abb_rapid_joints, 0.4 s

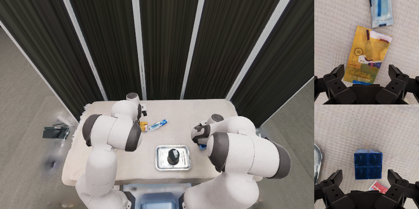R joints 5 0 -20 -158 -3 158 -77, 380 -349 86, 0 -2 -100, 35 -94 2, 85. L joints -38 24 29 -126 -20 145 33, 549 165 84, 0 0 -100, -96 -29 0, 85. Camera -84 -8 1099, 63 1 -78, 1 -100 0
T_ROB_R: MoveAbsJ [5.3,0.3,-19.9,-157.8,-2.7,158.2,-77.2], vmax, fine, tool0;
T_ROB_R: g_MoveTo 85.0;
T_ROB_L: MoveAbsJ [-38.0,23.9,28.7,-125.5,-19.6,144.9,33.2], vmax, fine, tool0;
T_ROB_L: g_MoveTo 84.9;

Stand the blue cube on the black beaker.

T_ROB_R: MoveAbsJ [4.9,0.8,-20.0,-156.5,0.5,157.2,-81.1], vmax, fine, tool0;
T_ROB_L: MoveAbsJ [-38.0,23.9,28.7,-125.5,-19.6,145.0,33.2], vmax, fine, tool0;
T_ROB_L: g_MoveTo 84.6;
